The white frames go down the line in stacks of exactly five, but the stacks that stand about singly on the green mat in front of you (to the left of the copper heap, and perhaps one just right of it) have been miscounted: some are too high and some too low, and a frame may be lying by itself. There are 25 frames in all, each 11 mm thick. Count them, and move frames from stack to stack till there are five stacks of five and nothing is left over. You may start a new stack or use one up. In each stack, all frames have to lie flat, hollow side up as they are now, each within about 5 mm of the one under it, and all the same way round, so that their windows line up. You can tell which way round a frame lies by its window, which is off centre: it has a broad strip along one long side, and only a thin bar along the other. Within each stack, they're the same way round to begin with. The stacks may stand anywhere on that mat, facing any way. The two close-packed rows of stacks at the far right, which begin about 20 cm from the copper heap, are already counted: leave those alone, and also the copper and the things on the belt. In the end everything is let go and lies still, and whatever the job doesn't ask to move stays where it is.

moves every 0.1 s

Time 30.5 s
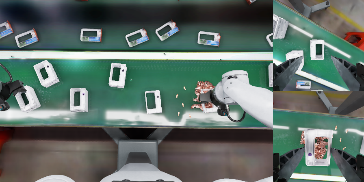C580 R576734284500600500400500495063e620631234 L383721287500600500411500454081e384633212

R432497498499496500490
R432497498499496500490
R432497499500497500490
R431498497500497500490
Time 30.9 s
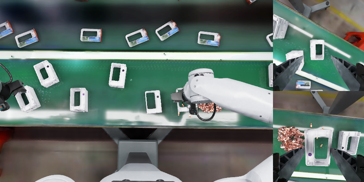C580 R549732284500600500400500494063e609630253 L383721287500600500411500454081e384633212

R432498497500497500490
R433498498500497500490
R444503498
R455508498
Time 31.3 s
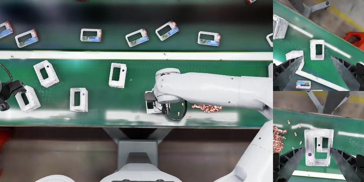C580 R526732285500600500400500492063e593632267 L383721287500600500411500454081e384633212

R475512497
R489514498
R498510499
R500505499
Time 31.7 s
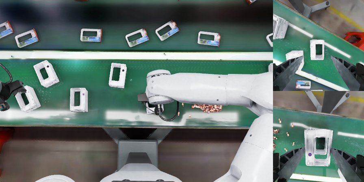C580 R521735284500600500400500491063e588635270 L383721287500600500411500454081e384633212

R499502500
R499502500
R499502499
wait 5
R500506500
R500512500
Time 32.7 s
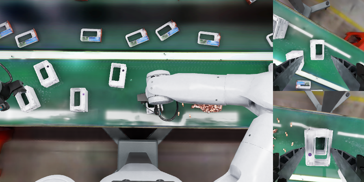C580 R521737285500600500400500492063e587635271 L383721287500600500411500454081e384633212

R501514499
R501513499
R500508499
R500503499
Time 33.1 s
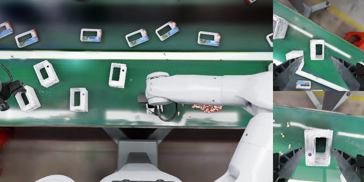C580 R521741284500600500400500492063e586638271 L383721287500600500411500454081e384633212

hold
hold
hold
R500500500500501500520
R500499500500501500520
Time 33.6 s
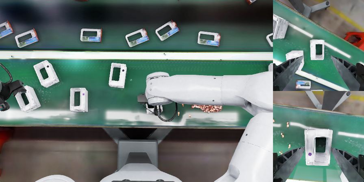C580 R521741284500600500400500492074e586638271 L383721287500600500411500454081e384633212

R500499500500500500514
hold
R500493500
R500487500
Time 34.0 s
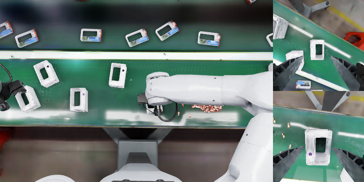C580 R521740284500600500400500492082e587637270 L383721287500600500411500454081e384633212

R505473501
R511463502
R527461504
R541463504
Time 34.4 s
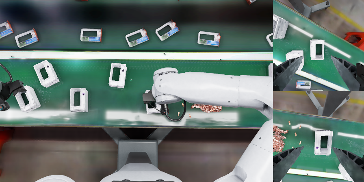C580 R528727284500600499400500491082e595630266 L383721287500600500411500454081e384633212

R545468504
R541473504
R529482502
R519488501
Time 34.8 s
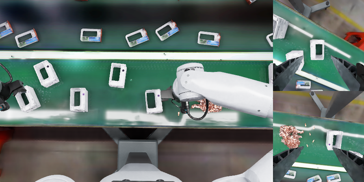C580 R542718284500600500400500491082e607624255 L383721287500600500411500454081e384633212

R509494500
R503498500
hold
hold
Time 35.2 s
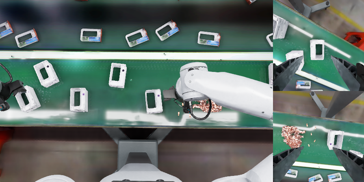C580 R543717284500600500400500492082e608624253 L383721287500600500411500454081e384633212

hold
hold
hold
hold
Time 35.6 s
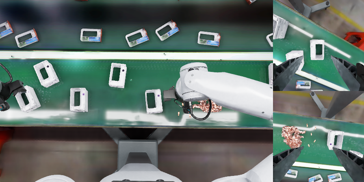C580 R543717284500600500400500492082e608624253 L383721287500600500411500454081e384633212

hold
hold
hold
hold
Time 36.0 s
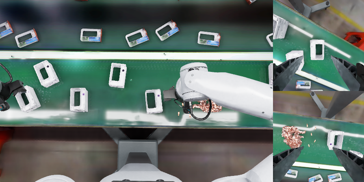C580 R543717284500600500400500492082e608624253 L383721287500600500411500454081e384633212

hold
hold
hold
hold
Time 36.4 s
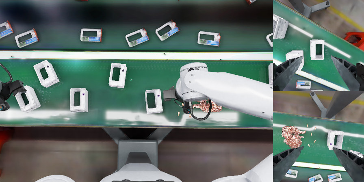C580 R543717284500600500400500492082e608624253 L383721287500600500411500454081e384633212

done
